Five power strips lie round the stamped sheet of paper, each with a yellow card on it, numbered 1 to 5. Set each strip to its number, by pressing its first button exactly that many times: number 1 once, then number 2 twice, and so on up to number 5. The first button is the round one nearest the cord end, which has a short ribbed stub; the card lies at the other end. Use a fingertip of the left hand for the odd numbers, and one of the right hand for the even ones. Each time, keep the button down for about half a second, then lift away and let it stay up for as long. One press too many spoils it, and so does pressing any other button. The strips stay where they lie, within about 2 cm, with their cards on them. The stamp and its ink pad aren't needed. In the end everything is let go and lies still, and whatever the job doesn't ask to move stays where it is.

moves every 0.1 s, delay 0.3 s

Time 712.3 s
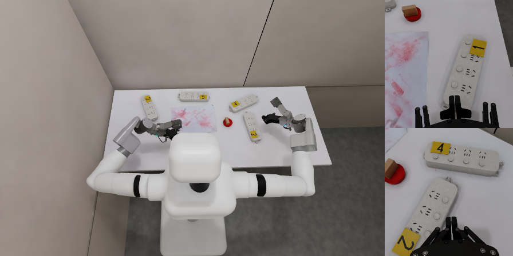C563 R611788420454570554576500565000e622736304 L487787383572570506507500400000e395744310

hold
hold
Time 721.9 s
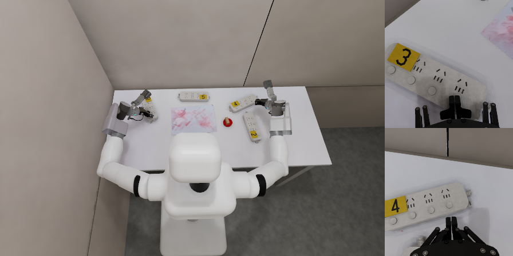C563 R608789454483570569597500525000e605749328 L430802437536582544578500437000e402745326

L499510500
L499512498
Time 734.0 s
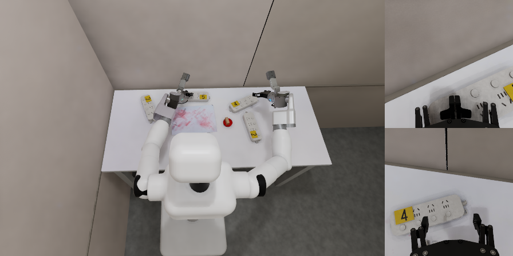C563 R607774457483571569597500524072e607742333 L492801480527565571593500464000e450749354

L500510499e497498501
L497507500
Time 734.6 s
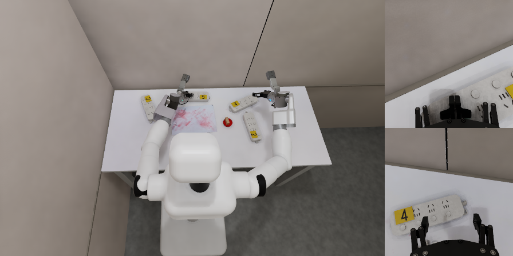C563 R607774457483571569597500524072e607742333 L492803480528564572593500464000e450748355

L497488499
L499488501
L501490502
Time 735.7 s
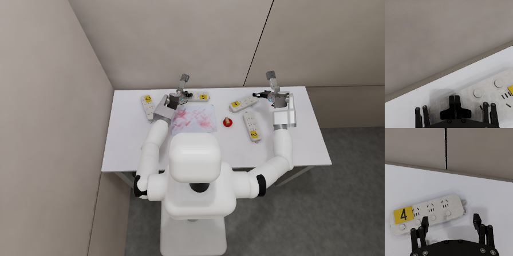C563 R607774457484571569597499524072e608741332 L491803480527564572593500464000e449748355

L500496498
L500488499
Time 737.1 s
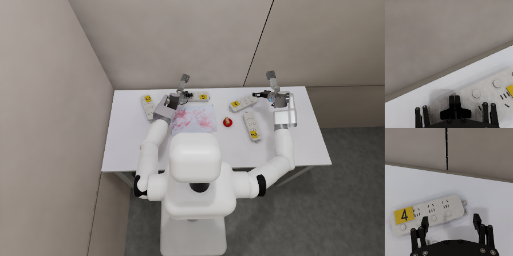C563 R608774457484571569597499524072e609740332 L492803480528564572593500464000e448748355

L499489501
L501492502
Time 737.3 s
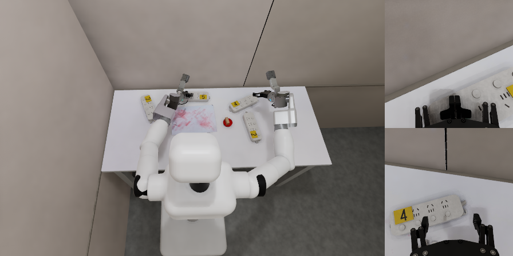C563 R608774457484571569597499524072e609740332 L492803480528564572593500464000e448748355

L501495502
L501496502
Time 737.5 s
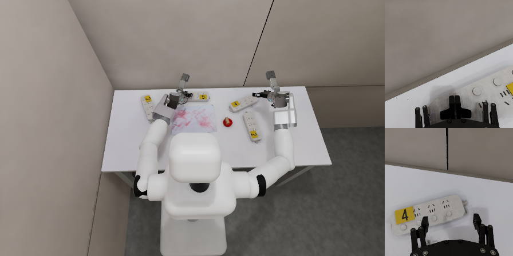C563 R607774457483571569597500524072e609740332 L491802479527565571593500464000e447748355

L501496502
L501495502
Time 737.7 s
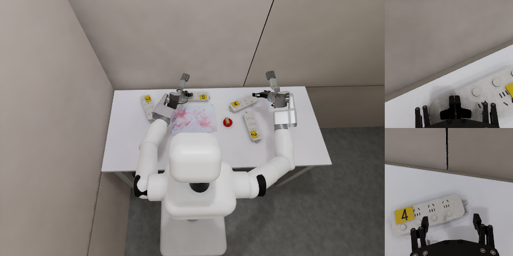C563 R607774457483571569597500524072e609740332 L491802480527565571593500464000e447747355

L501496501
L501498501
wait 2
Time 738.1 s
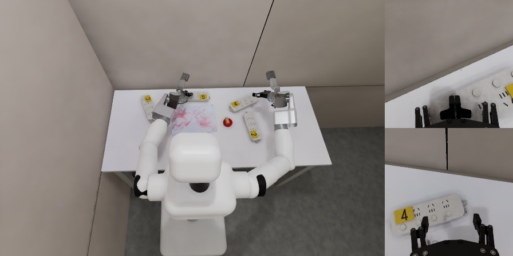C563 R607774457483571569597500524072e609740332 L491801480527565571593500464000e447747355

hold
hold
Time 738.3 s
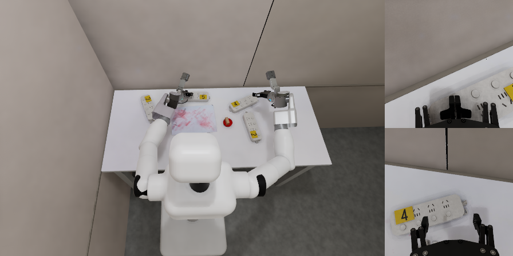C563 R607774457483571569597500524072e609740332 L491801480527565571593500464000e447747355

L500495500
L500490500
L499478498501499500540
L497469496501499500540
L497462491500500499540
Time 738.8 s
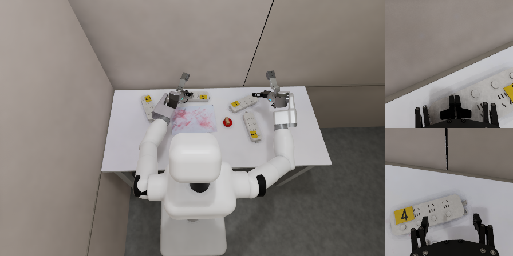C563 R607774457483571569597500524072e609740332 L491800480527565571593500464000e447747355

L495460487500501499540
L494462486501501500532
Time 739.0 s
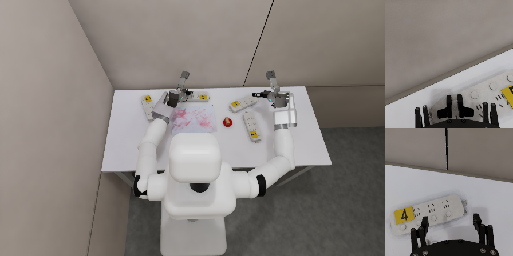C563 R607774457483571569597500524072e609740332 L491795479527565572594500465018e445748355

L494467485501500500520
L497478488500500500506
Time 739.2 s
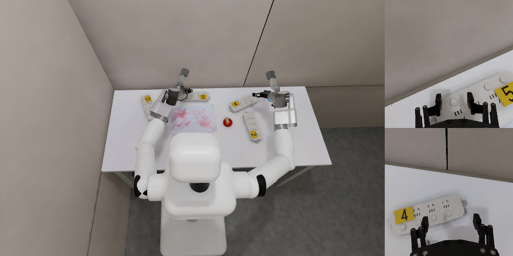C563 R607774457483571569597500524072e609740332 L490789478527565571594500465041e443748354

L498487492
L498496496
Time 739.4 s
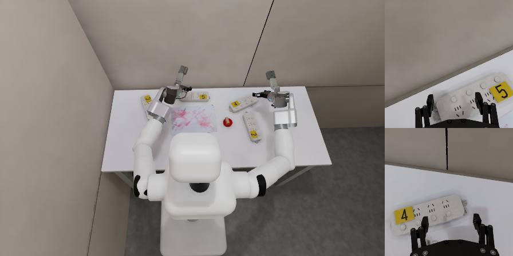C563 R607774457483571569597500524072e609740332 L489780475527564572594500465069e439748353

L498500498
L499503499
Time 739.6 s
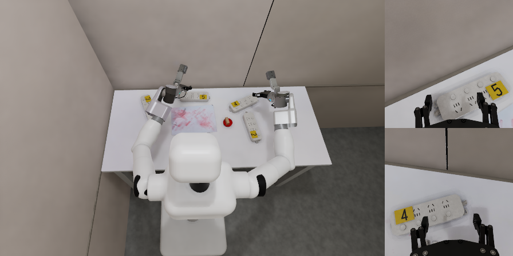C563 R607774457483571569597500524072e609740332 L489775473527564572593500464072e437749352

L499503499
L499503499
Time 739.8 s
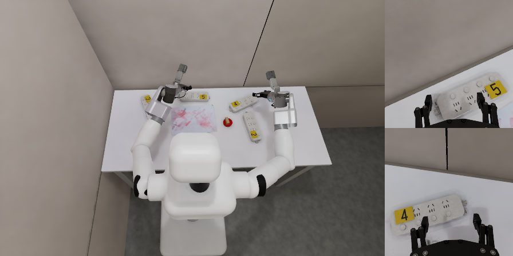C563 R607774457483571569597500524072e609740332 L488774472527564572593500464072e437749352

L499503499
L499502499
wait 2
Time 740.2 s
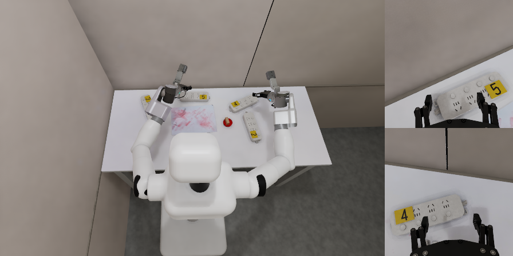C563 R607774457483571569597500524072e609740332 L488774472527564572593500464072e437749352

hold
hold
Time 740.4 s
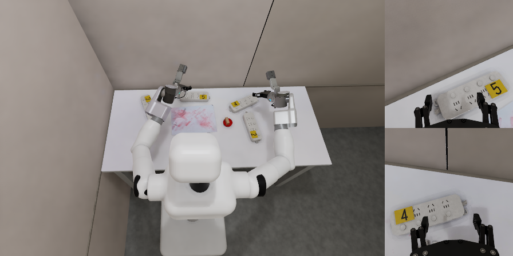C563 R607774457483571569597500524072e609740332 L488775472527564572593500464072e437749352

hold
hold
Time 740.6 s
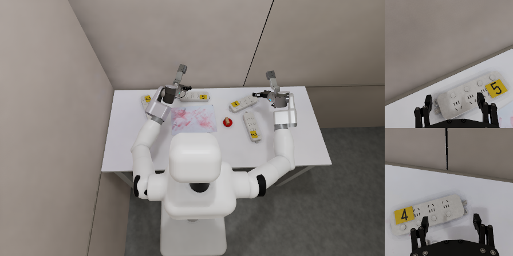C563 R607774457483571569597500524072e609740332 L488775472527564572593500464072e437749352

hold
hold
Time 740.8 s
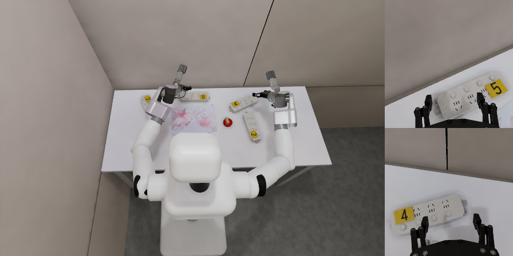C563 R607774457483571569597500524072e609740332 L488775472527564572593500464072e437749352

hold
hold
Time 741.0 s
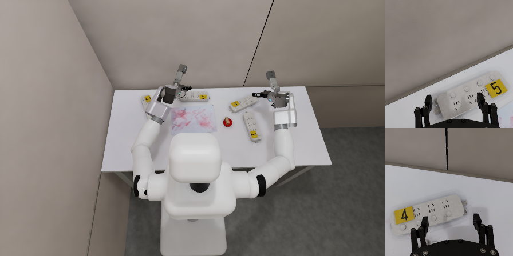C563 R607774457483571569597500524072e609740332 L488775472527564572593500464072e437749352

hold
hold
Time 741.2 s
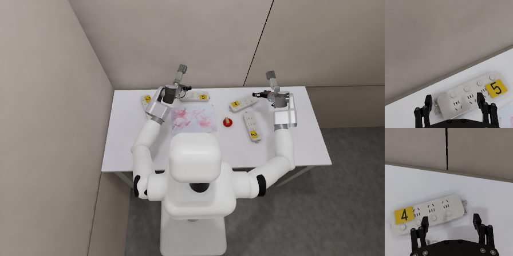C563 R607774457483571569597500524072e609740332 L488775472527564571593500464072e437749352

hold
hold
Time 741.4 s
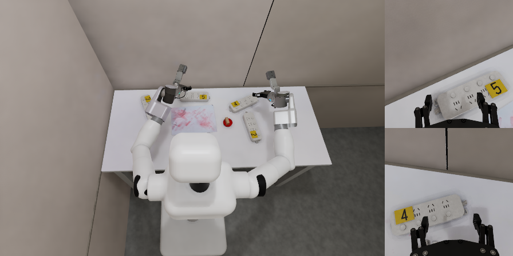C563 R607774457483571569597500524072e609740332 L488775472527564571593500464072e437749352

done
